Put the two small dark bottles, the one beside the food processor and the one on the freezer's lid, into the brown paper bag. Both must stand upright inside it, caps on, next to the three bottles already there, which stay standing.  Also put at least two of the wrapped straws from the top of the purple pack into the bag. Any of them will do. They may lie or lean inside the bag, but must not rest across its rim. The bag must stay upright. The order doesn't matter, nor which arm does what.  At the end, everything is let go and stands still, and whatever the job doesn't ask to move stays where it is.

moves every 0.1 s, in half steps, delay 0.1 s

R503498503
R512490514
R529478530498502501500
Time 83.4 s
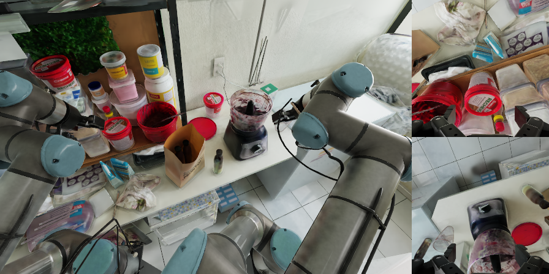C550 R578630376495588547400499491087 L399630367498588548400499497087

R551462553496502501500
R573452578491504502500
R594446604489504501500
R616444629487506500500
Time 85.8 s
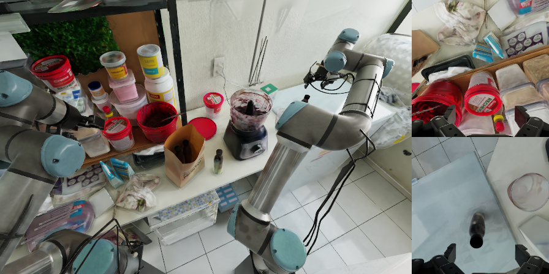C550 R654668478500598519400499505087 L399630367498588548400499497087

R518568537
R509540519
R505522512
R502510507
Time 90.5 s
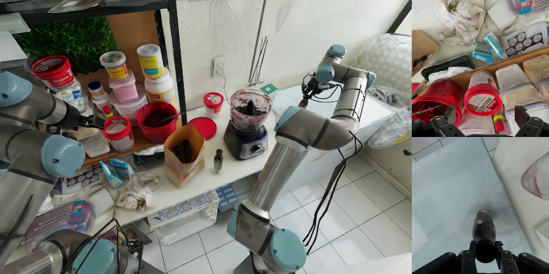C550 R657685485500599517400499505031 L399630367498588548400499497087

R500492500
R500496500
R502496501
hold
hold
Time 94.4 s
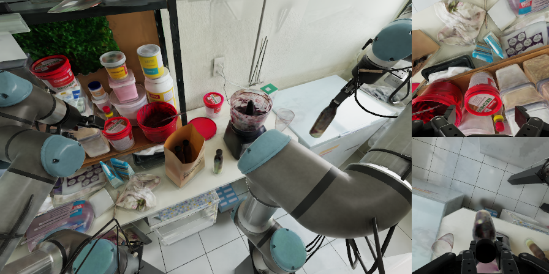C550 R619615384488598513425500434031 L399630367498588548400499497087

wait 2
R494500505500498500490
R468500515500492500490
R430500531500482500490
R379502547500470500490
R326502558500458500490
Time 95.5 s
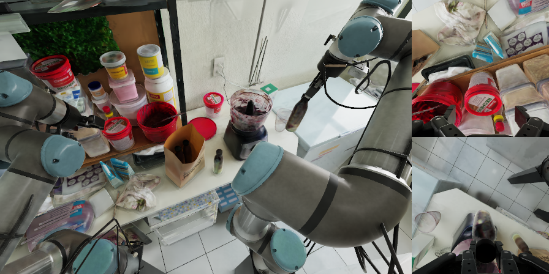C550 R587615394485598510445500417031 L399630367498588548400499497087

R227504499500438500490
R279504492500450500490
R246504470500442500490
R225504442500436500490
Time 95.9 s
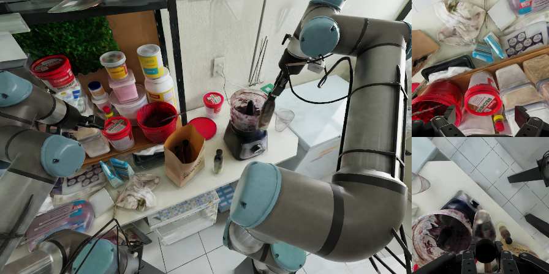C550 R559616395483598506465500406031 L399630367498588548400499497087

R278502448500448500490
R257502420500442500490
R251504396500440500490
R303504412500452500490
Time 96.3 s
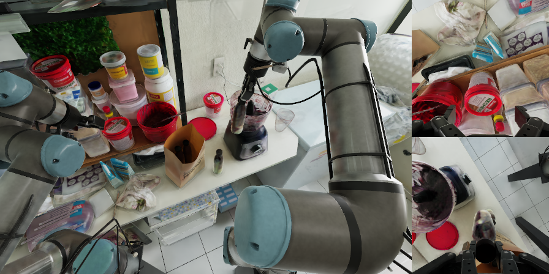C550 R529616387482598502489500401031 L399630367498588548400499497087

R297504389500448500490
R304504374500448500490
R307502358501446498490
R322502357501448498490
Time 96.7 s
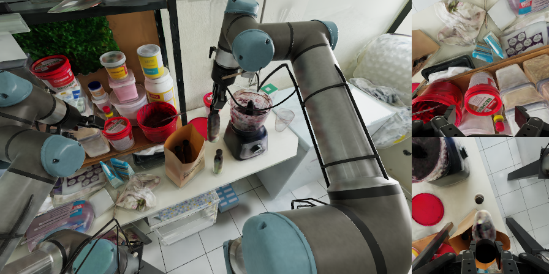C550 R504617374482598498511500401031 L399630367498588548400499497087

R354502368501456498490
R393502397500466500490
R433502432500478500490
R462502459500488500490
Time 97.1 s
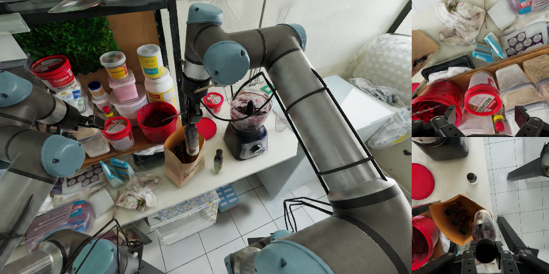C550 R487617359483598495528500404031 L399630367498588548400499497087

R480500477500494500490
R491500489
R495500494
hold
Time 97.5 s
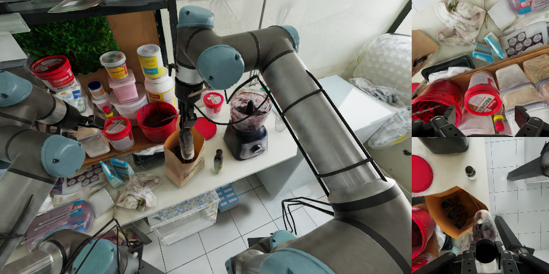C550 R485617357483598495530500405031 L399630367498588548400499497087

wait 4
R498510506
R489538522
R477580541
R465630562
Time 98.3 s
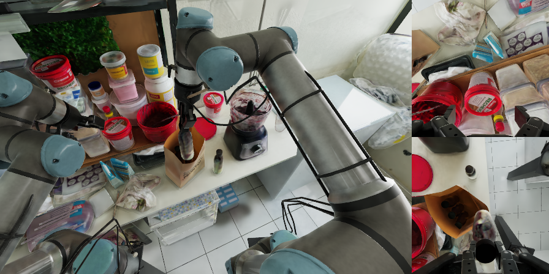C550 R484619358483598495530500405031 L399630367498588548400499497087

R455680574
R450720577
R452750569
R464700550
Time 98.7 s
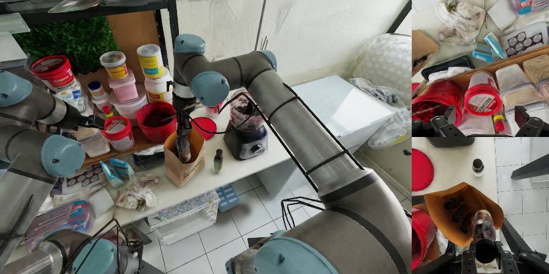C550 R479641367483598495530500405031 L399630367498588548400499497087

R471706535
R477702522
R482702511
R489686503
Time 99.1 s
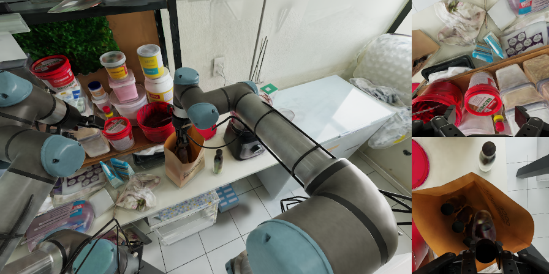C550 R475666371483598495530500405031 L399630367498588548400499497087

R493648496
R497600495
R499560496
R499532498
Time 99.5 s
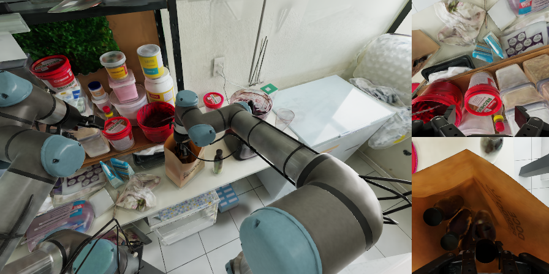C550 R474682371483598495530500405031 L399630367498588548400499497087

R500516500
R500508500
hold
hold
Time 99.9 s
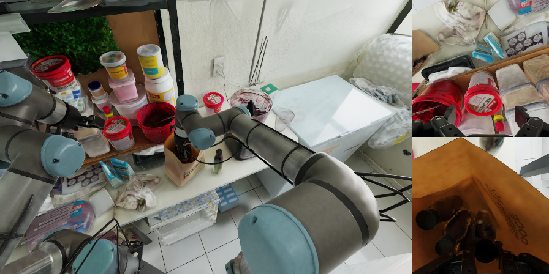C550 R474685371484598495530500405031 L399630367498588548400499497087

R500494500
R500494500
R500494500
R499494502
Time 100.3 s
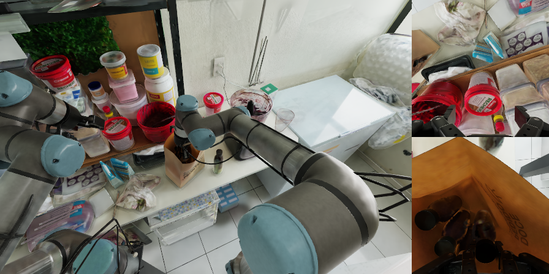C550 R474685371484599495530500405031 L399630367498588548400499497087

R500496500
hold
hold
hold
hold
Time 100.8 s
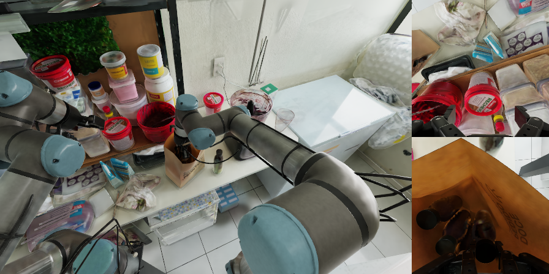C550 R474684371484598495530500405031 L399630367498588548400499497087

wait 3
R499504502
R499508502
R499508502
R499510504
R499512502
R499512504
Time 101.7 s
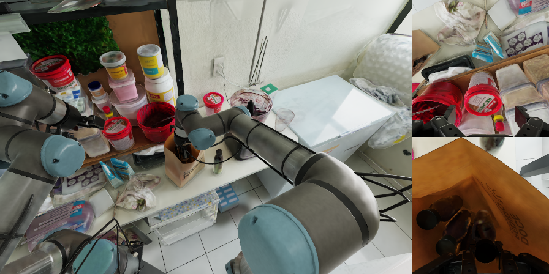C550 R474685371483598495530500405031 L399630367498588548400499497087

R499512502
R499512504
R499510502
R499510502
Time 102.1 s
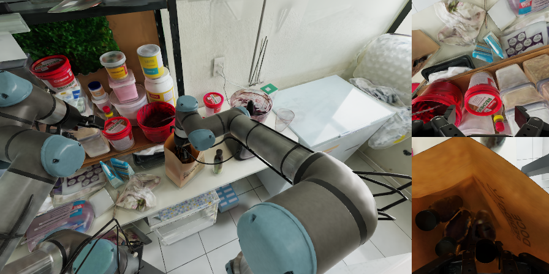C550 R474686371483598495530500405031 L399630367498588548400499497087

R499510502
R501510504
R501512504
R501512504
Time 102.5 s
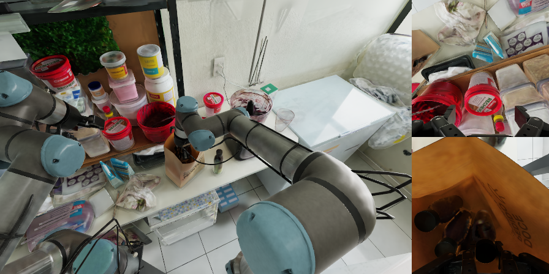C550 R474687371483598495530500405031 L399630367498588548400499497087

R499510502
R499508502498500499514
R499506502498500499511
R500504500498500499511
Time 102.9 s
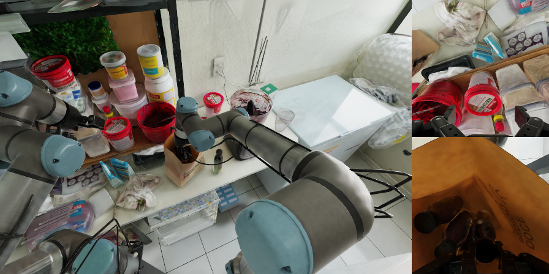C550 R474688372483598495530500405031 L399630367498588548400499497087

R500502500498500499511
R499500502500500500510
hold
hold
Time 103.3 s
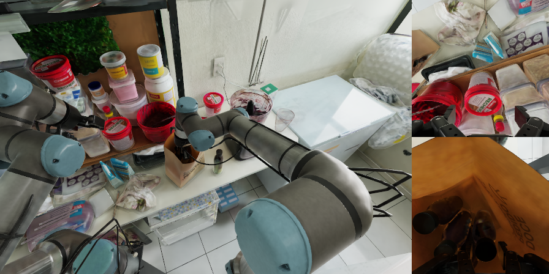C550 R474688372484598494530500405042 L399630367498588548400499497087

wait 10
R506488500
R525454506
R552406509
R583350510
R611302498
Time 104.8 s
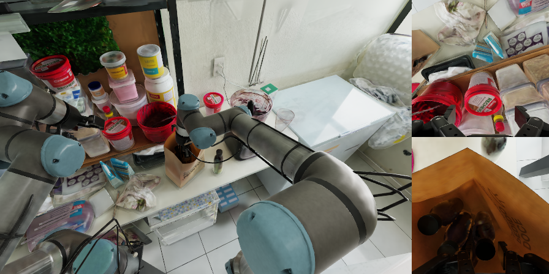C550 R478681373484599494530500405042 L399630367498588548400499497087

R634270480
R607314476
R611312456
R607322442
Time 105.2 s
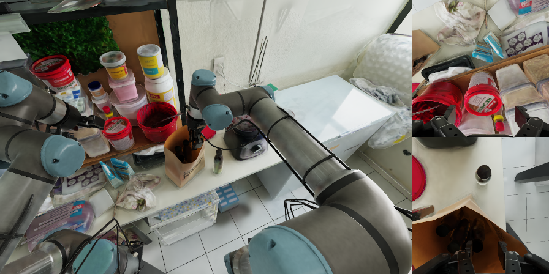C550 R492657371484599495530500405042 L399630367498588548400499497087

R602334432
R584364437
R556406452
R534442471
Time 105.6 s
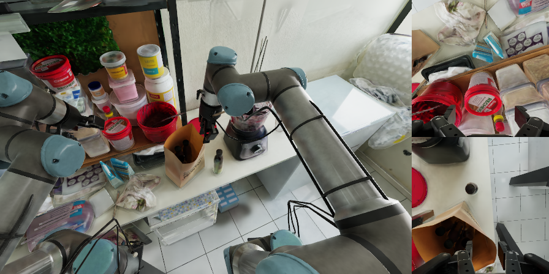C550 R503638364484599495530500405042 L399630367498588548400499497087

R517470484
R509484492
R503492497
R501494498
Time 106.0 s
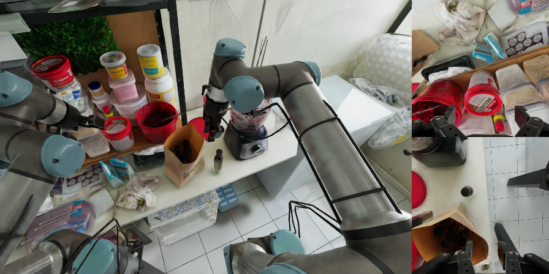C550 R505635362484599495530500405042 L399630367498588548400499497087

hold
hold
hold
hold
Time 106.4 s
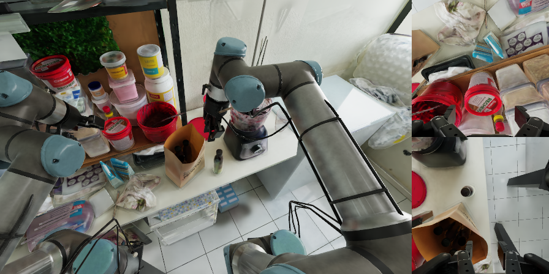C550 R505634362484598495530500405042 L399630367498588548400499497087

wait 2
R502512509499504498500
R509540526497516495500
R520580550497534491500
R533626572496552484500
R546666589498570480500
R557694594498582479500
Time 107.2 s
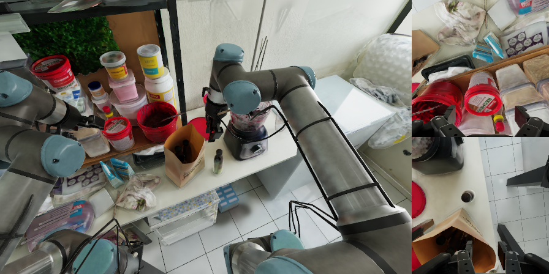C550 R508644368487599496516498401042 L399630367498588548400499497087

R565708589499588477500
R567702575501586477500
R562680556502578480500
R549640538501560484500
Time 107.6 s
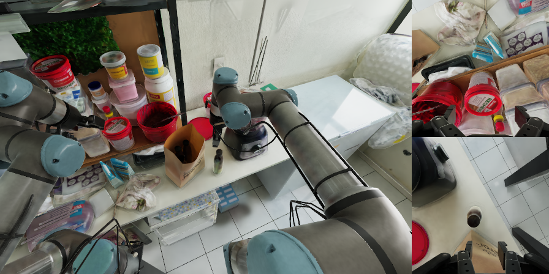C550 R515668379496600499480498402042 L399630367498588548400499497087

R534594521501540490500
R520556510500524494500
R511530503501512498500
R506516502501506498500
